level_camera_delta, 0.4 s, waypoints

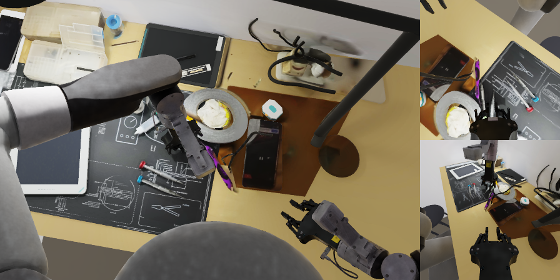R 176 1010 79, -64 58 50, 62 1 78, 24. L -58 1078 241, 13 97 -22, -87 1 -50, 16. Camera 1096, 0 97 23, 100 0 0

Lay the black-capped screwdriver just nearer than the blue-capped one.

R500500500500500500499 L499502500500500500499
